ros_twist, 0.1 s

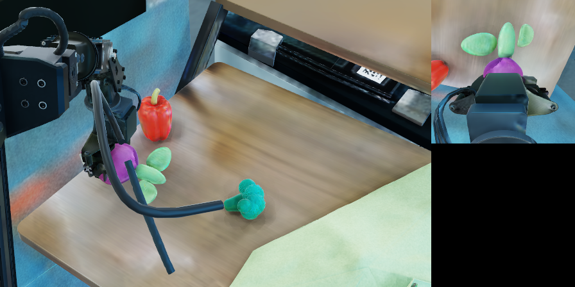R 290 166 66, 0 0 -100, -97 -25 0, 40. Camera -109 -289 646, 59 43 -68, 59 -81 0

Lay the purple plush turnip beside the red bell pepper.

twist: {linear: {x: 0.000, y: 0.000, z: 0.000}, angular: {x: 0.00, y: 0.00, z: 0.00}}
gripper: {position: 0.000}
